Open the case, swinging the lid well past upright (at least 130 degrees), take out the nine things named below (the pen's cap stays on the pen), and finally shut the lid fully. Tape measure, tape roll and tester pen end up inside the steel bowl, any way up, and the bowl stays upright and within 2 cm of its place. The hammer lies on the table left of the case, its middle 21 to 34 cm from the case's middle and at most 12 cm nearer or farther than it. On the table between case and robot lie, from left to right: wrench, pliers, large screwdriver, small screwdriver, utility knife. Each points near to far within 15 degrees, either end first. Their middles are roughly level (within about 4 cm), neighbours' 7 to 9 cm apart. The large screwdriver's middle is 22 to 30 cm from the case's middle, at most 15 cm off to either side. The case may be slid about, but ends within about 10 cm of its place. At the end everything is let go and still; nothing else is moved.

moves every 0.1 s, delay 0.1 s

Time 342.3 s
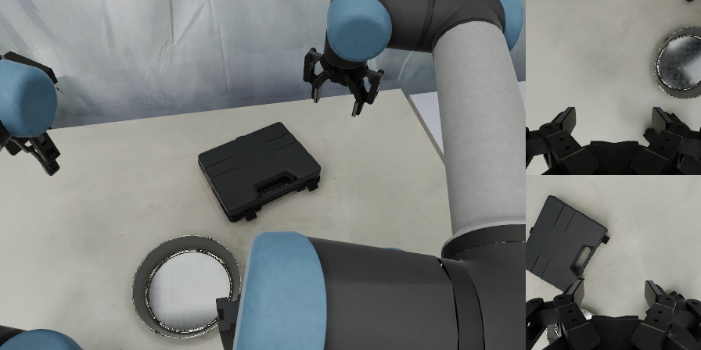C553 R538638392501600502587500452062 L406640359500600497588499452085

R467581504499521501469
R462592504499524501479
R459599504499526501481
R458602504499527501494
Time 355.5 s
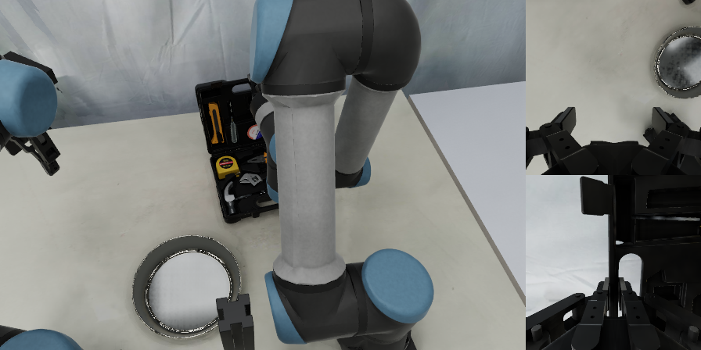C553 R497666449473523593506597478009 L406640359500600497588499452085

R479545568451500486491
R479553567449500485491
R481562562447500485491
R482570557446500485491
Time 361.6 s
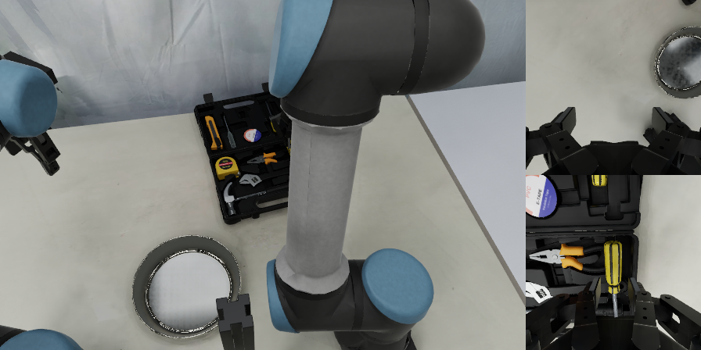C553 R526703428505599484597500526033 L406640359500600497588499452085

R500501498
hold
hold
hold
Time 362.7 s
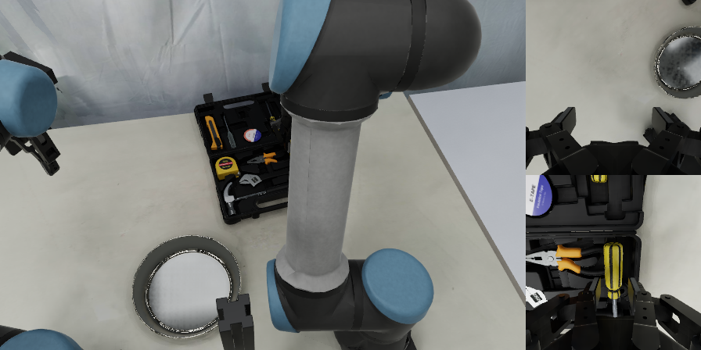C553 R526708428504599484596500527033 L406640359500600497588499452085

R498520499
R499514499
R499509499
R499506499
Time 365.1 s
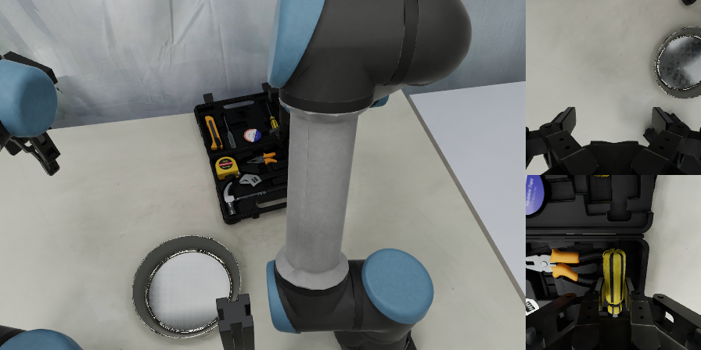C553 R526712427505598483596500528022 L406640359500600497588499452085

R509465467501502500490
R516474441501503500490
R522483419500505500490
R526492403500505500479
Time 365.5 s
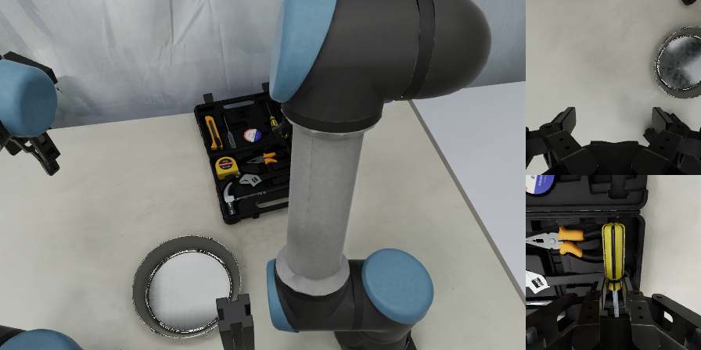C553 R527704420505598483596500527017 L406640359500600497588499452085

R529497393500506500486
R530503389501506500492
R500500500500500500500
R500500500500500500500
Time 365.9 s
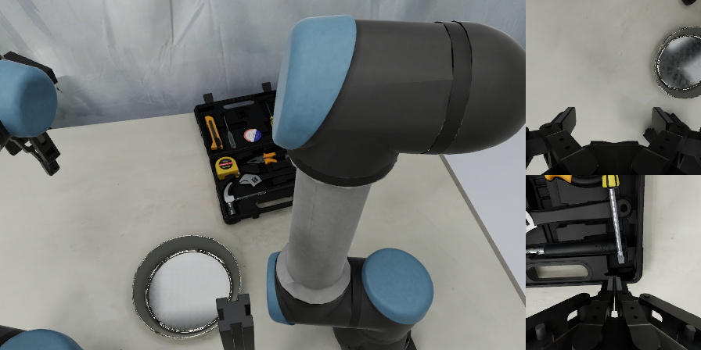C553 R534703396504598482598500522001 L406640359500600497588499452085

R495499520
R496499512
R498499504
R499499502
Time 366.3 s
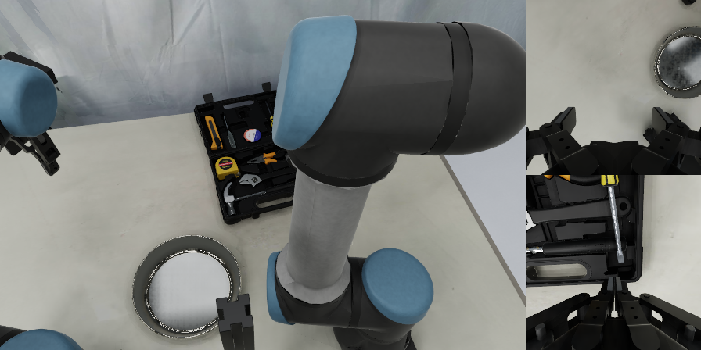C553 R534703398504598482597500523001 L406640359500600497588499452085

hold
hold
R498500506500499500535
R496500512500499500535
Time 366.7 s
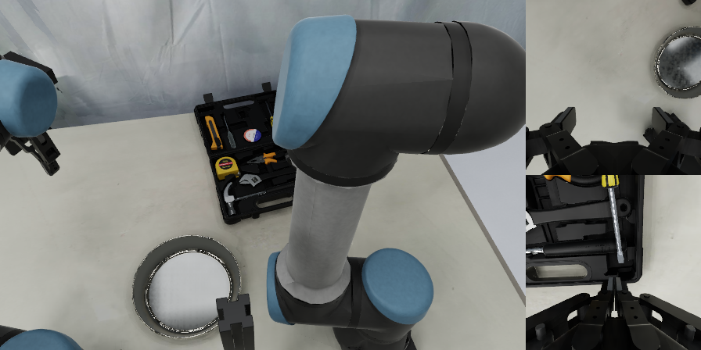C553 R534703399504598482597500523001 L406640359500600497588499452085

R491501528500496500535
R487501542500494500535
R481501562501492500520
R476502577501490500506
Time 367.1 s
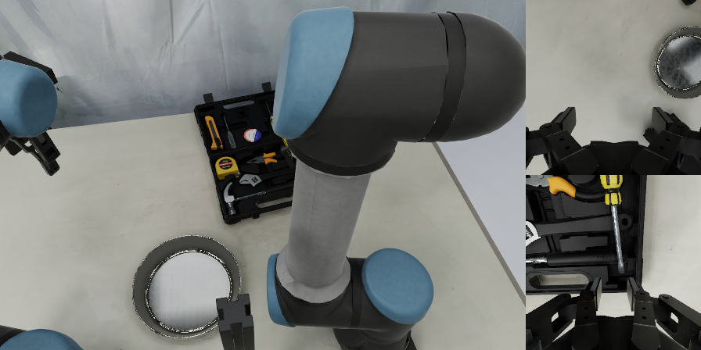C553 R532703404504598482597500525033 L406640359500600497588499452085

R475502581501489500500
R475503580500489500500
R480502565500491500500
R484502550500493500500
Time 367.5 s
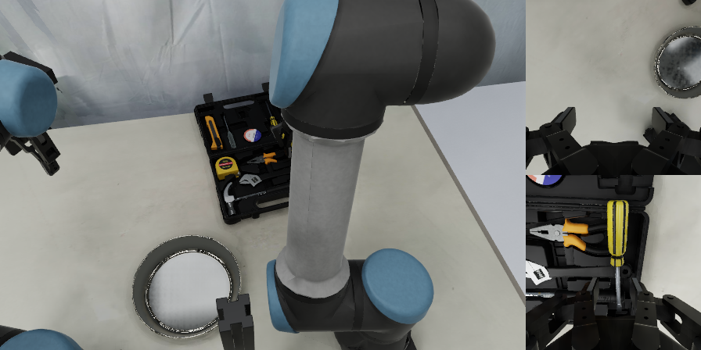C553 R526703423506598484594500533037 L406640359500600497588499452085

R490502532500495500500
R494501519500497500500
R497501510
R499501504
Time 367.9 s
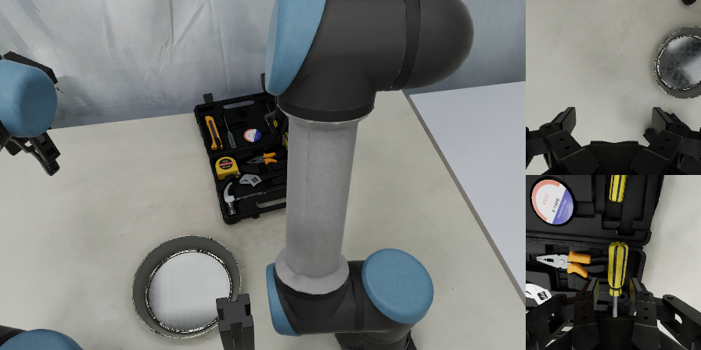C553 R523703432506598484593500537037 L406640359500600497588499452085

hold
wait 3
R501505499500501500500
R503510498500502500500
R503515497500504500500
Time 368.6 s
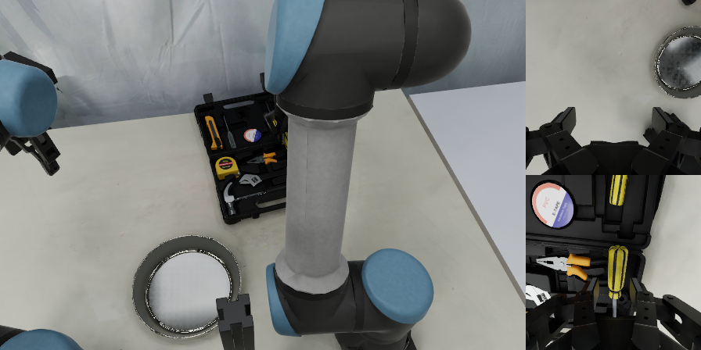C553 R522704433507598484593500538037 L406640359500600497588499452085

R504519496500504500500
R504520496500504500500
R503519496500503500500
R502515497
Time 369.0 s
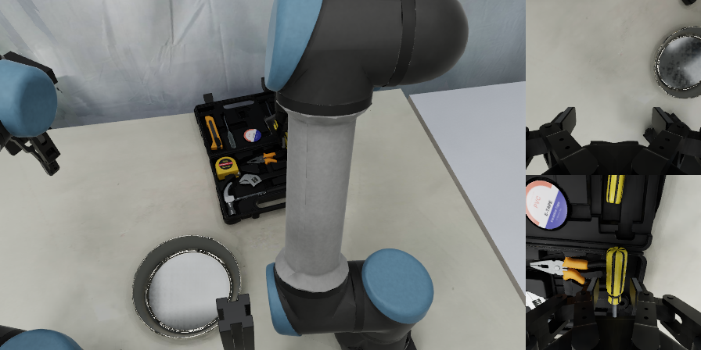C553 R523708432506598484593500536037 L406640359500600497588499452085

R502510498
R501506498
R501504499
R501502499
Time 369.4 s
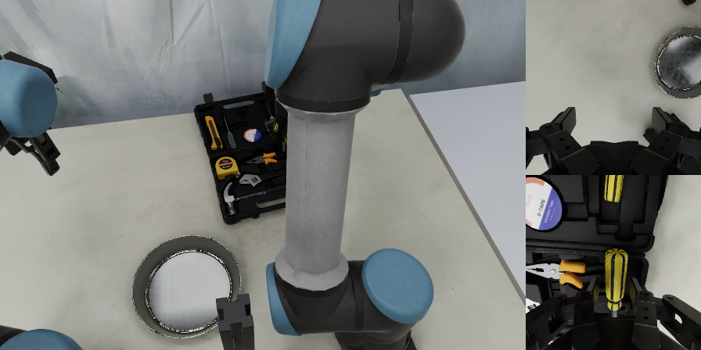C553 R523710432506598484594500535037 L406640359500600497588499452085

R501502499
R501501499
hold
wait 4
R500500500500500500463
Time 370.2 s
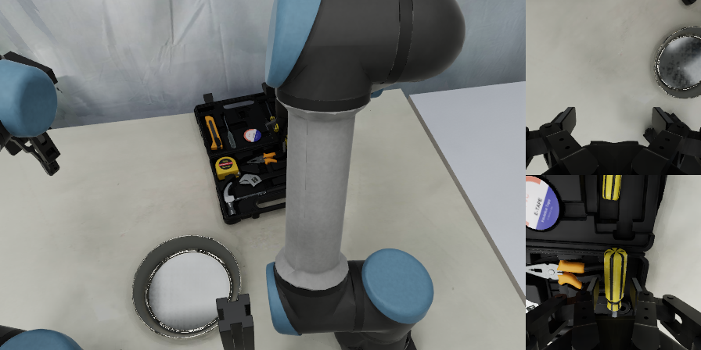C553 R524711432506598484594500534037 L406640359500600497588499452085

R500500500500500500463
R500500500500500500463
hold
R500500500500500500478
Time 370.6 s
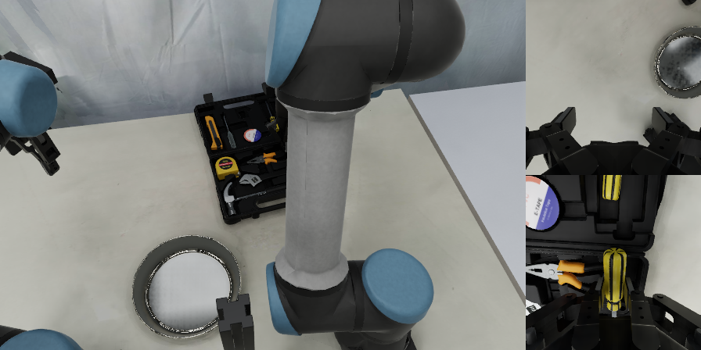C553 R524711432506598484594500534022 L406640359500600497588499452085

R500500500500500500478
R500495500500500500478
R500490500
R500479499
R500468499
R504465486500501500490
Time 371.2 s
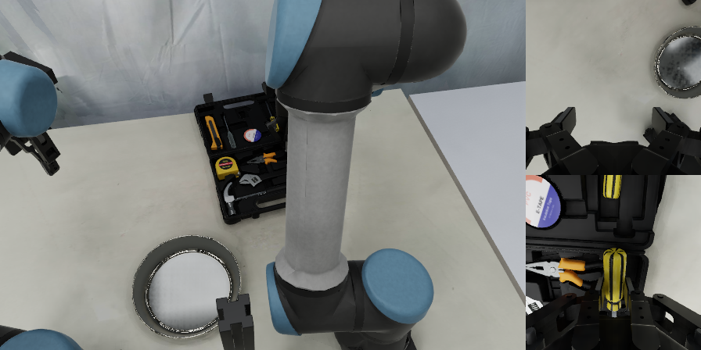C553 R524709431506598483594500534022 L406640359500600497588499452085

R508464473501502500490
R515472449501504500490
R521481428501506500490
R526490411500507500490
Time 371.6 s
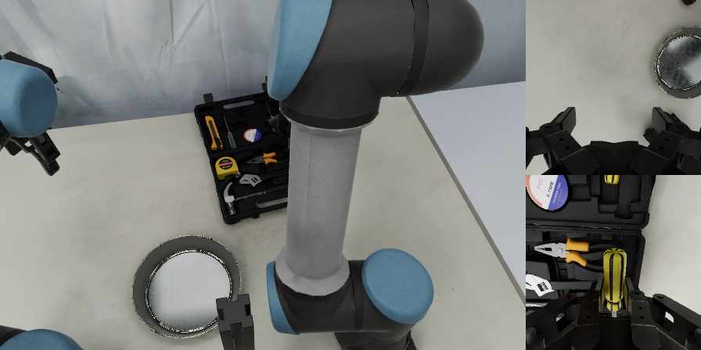C553 R525702425506598483595500533022 L406640359500600497588499452085

R529496401500508500490
R530500396500508500490
R530502393501508500490
R529509395501508500490
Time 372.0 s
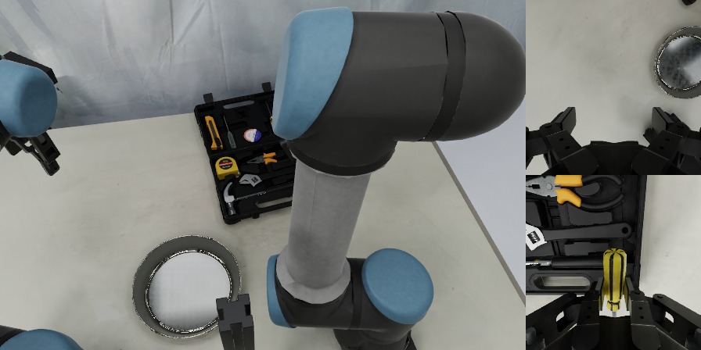C553 R532700403505598482596500526022 L406640359500600497588499452085

R529516399501507500490
R523530418501506500490
R518543437500504500490
R511546459
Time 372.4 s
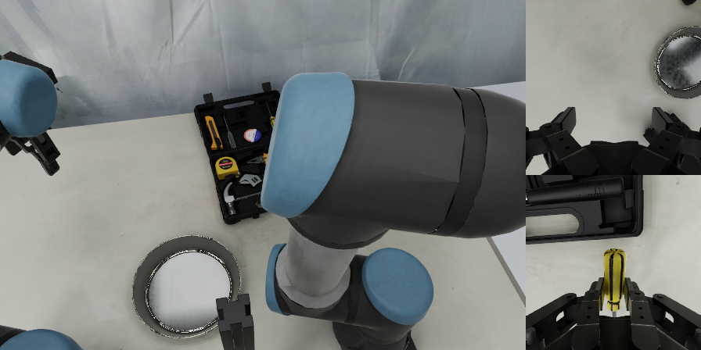C553 R539704379503598483598500520022 L406640359500600497588499452085

R506544476
R503537487
R502530494
R501520497
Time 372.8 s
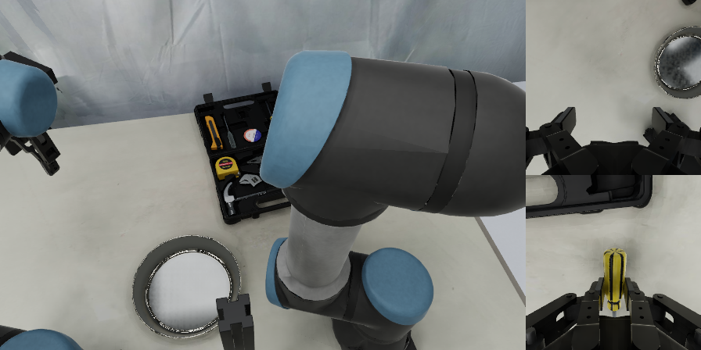C553 R541714371503598483598500519022 L406640359500600497588499452085

R501512499
R501507499
R501503500
hold
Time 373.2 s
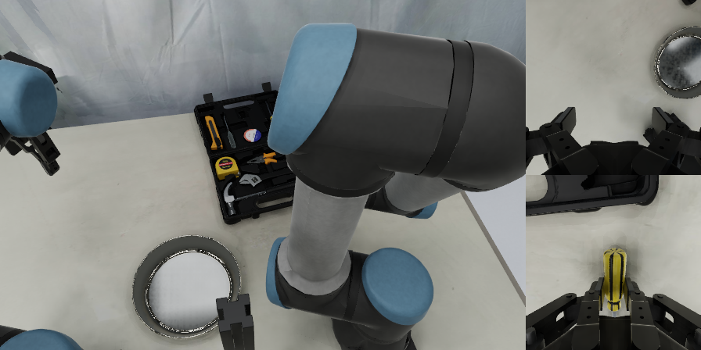C553 R542718371503598483598500519022 L406640359500600497588499452085

hold
hold
hold
R500500500500500499520
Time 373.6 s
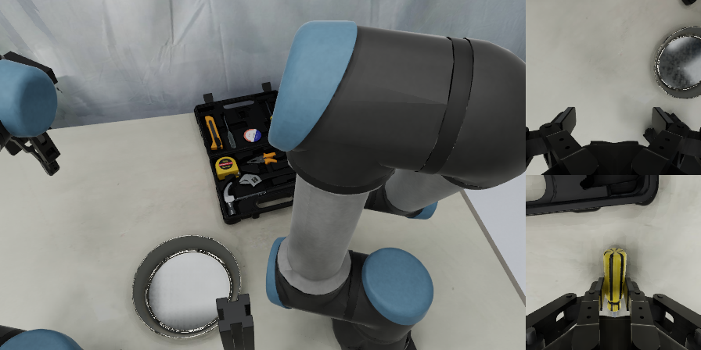C553 R542718371503598483598500519022 L406640359500600497588499452085

R500500500500500500520
R500500500500500500520
R499500500500500500520
R499500500500500500512
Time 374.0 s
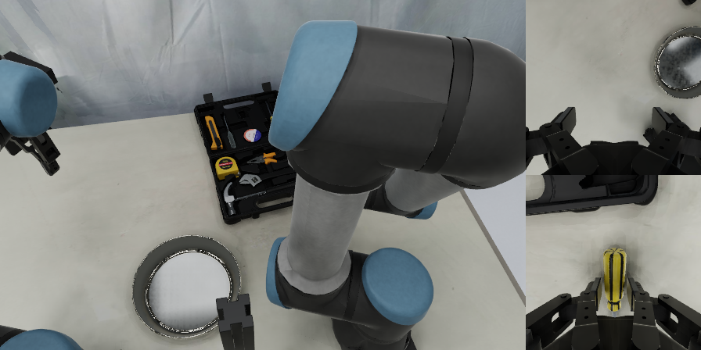C553 R542718371503598482598500519036 L406640359500600497588499452085

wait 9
R500493500
R500486500
R497473504501496501500
R493462509501492501500
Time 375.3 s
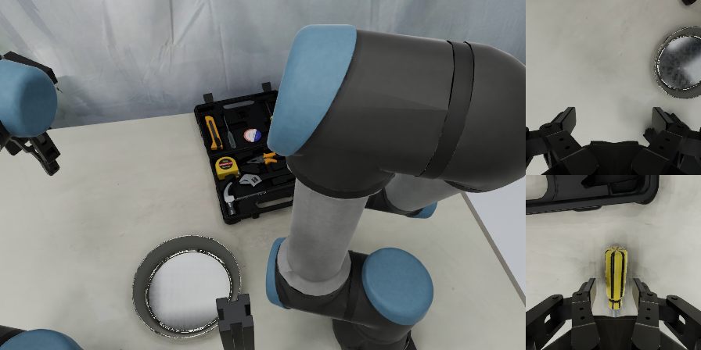C553 R542717371503598482598500519042 L406640359500600497588499452085

R479461525503475504500
R466463540504459507500
R451471557506441509500
R439479569507428511500
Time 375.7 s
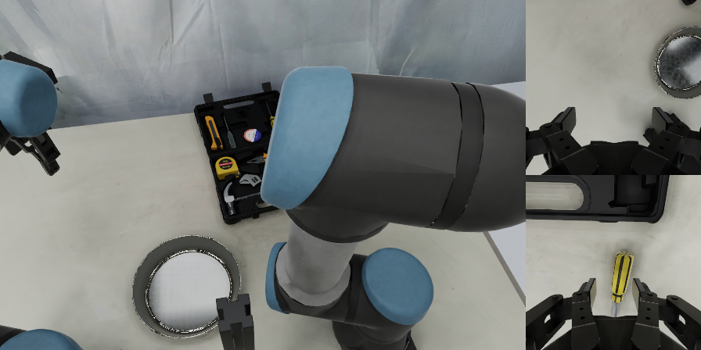C553 R537709376503599485593503536042 L406640359500600497588499452085

R432486577508419510500
R428491581508415509500
R431494577508420507500
R436496571508426505500
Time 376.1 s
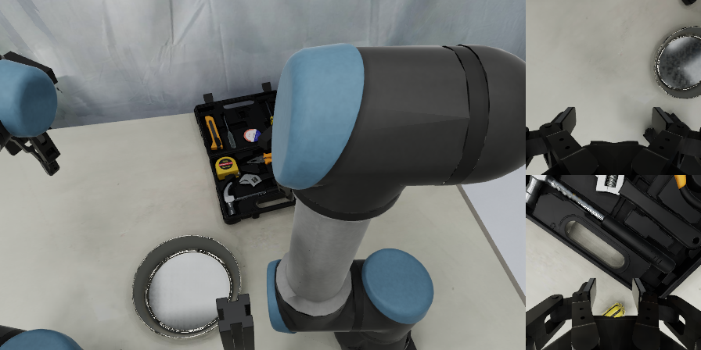C553 R522705393502600492553506584042 L406640359500600497588499452085

R449497556506441504500
R461498543505455502500
R475499528503471501500
R485499517502483501500
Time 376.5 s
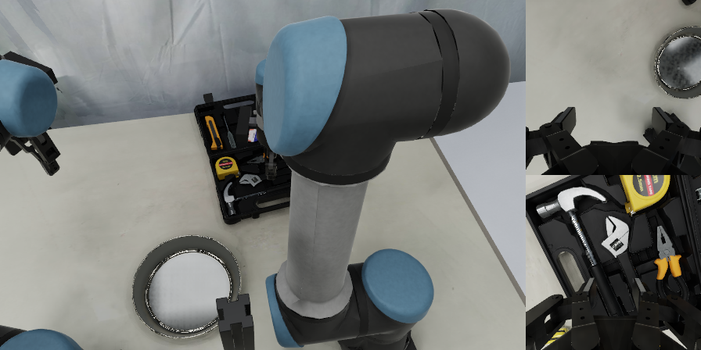C553 R509704407501600498503502600042 L406640359500600497588499452085

R492499509501491501500
R496499505501495500500
R498500503
hold
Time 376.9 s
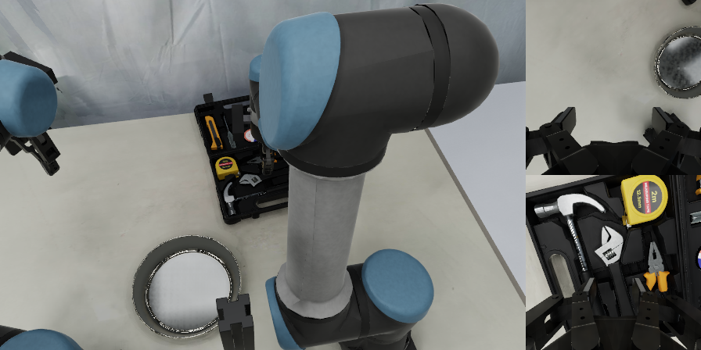C553 R507704410500600499493501600042 L406640359500600497588499452085

hold
hold
hold
hold
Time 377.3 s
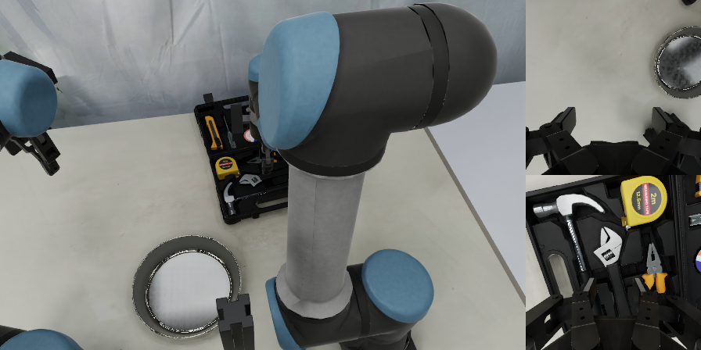C553 R506704411500600500491500600042 L406640359500600497588499452085

hold
R501508499
R501516500
R501527499
R501535499
R501534499
R501531498
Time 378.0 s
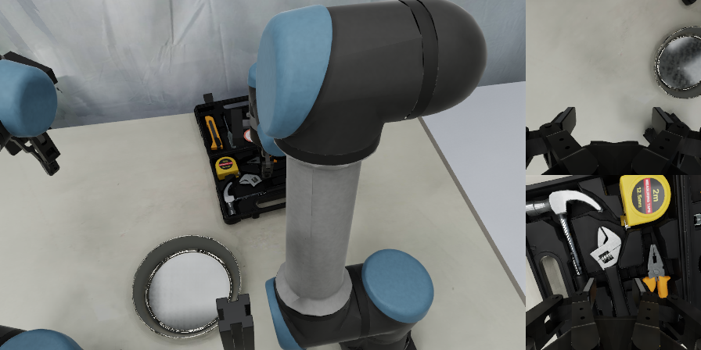C553 R506709411500600500491500600042 L406640359500600497588499452085

R501524498499491501500
R501517498499481501500
R501511498499481500500
R501507498500485500500
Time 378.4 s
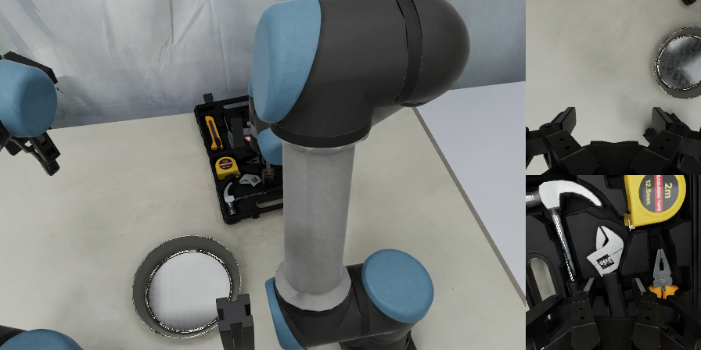C553 R506715411500600500485500599042 L406640359500600497588499452085

R501504498500491500500
R501503498500496500500
R501502497
R501502497
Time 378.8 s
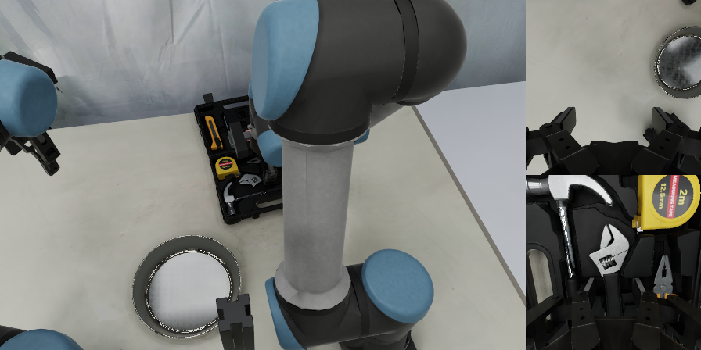C553 R506716411500600501475500597042 L406640359500600497588499452085

R501501497
R501501498
hold
hold
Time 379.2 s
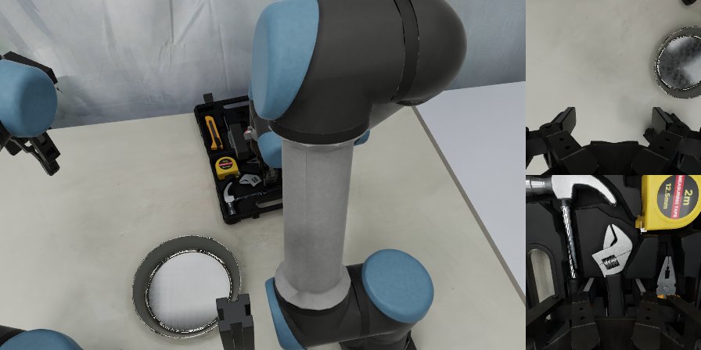C553 R506716411500600500475500597042 L406640359500600497588499452085

hold
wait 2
R500499501500497500460
R500500501500493500460
R500500501500493500460
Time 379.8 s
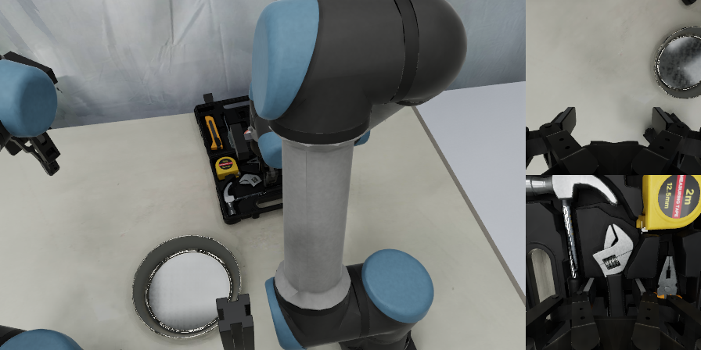C553 R507716410500600500474500597042 L406640359500600497588499452085

R500500501500494500490
R500500501500496500473
R500500501500498500479
R500500501500499500479
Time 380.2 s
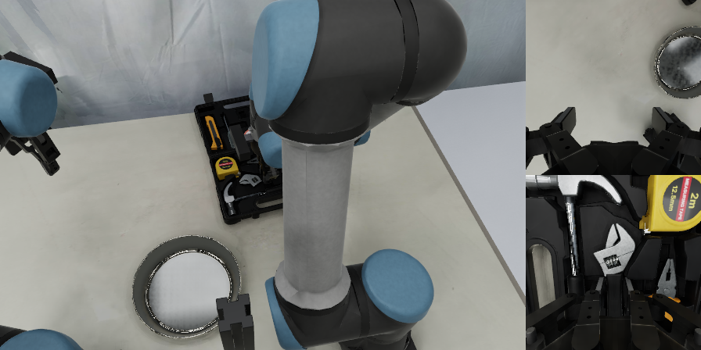C553 R507716411500600500469500595021 L406640359500600497588499452085

R500500501500500500479
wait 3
R500493500
R500485500
R500477500
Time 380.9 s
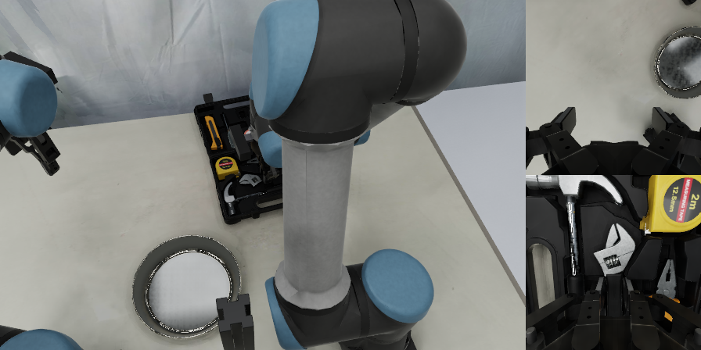C553 R507716411500600500468500595021 L406640359500600497588499452085

R500469500
R500474501
R500480501
R499487501
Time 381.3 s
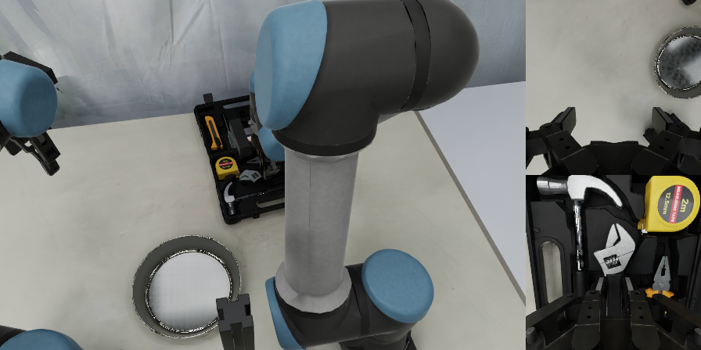C553 R507711410500600499468501595021 L406640359500600497588499452085

R499492501
R499495501
R499497501
hold
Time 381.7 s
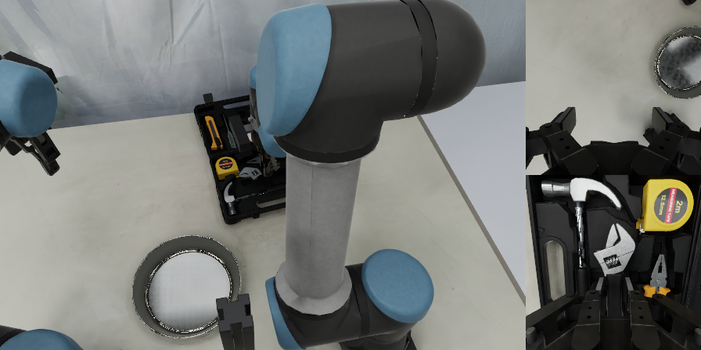C553 R507709411500600500469500595021 L406640359500600497588499452085

hold
hold
hold
hold
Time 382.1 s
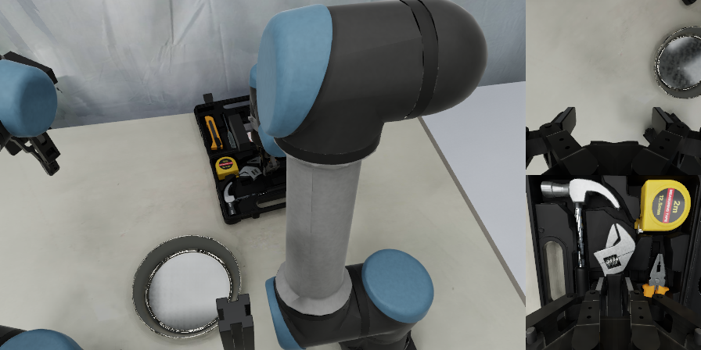C553 R507708411500600500469500595021 L406640359500600497588499452085

R500495497500502500490
R500489494500505500490
R499484476500521500490
R498481459499536500490
R497486436499556500490
R496492419499571500490
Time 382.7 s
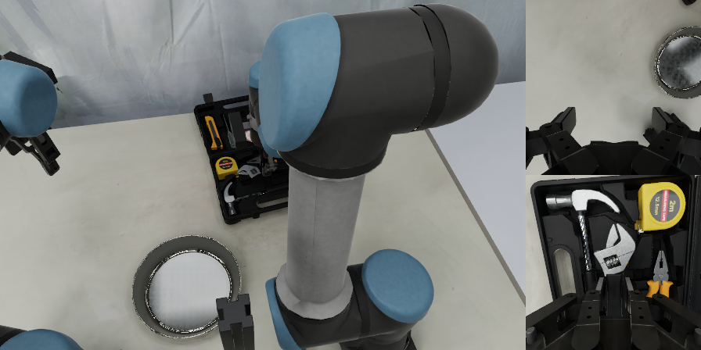C553 R506705407500600500484500599021 L406640359500600497588499452085

R495498407499582500490
R495502401499588500490
R495507397500591500490
R495511393500594500490
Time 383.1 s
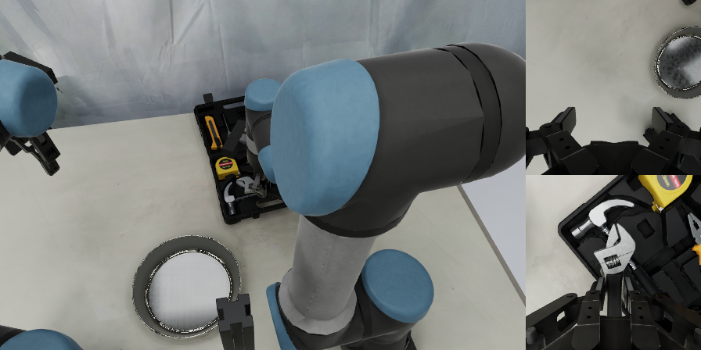C553 R505703388500600500542500591021 L406640359500600497588499452085

R496523402500586500490
R496533411500579500490
R498540430500561500490
R499545450500544500490
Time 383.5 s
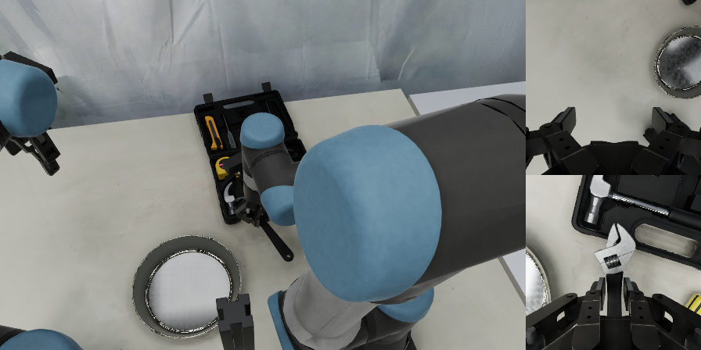C553 R504706368500600500587500549021 L406640359500600497588499452085

R501540468499527500490
R501534481499514500490
R502523489499507500490
R501515493499503500490
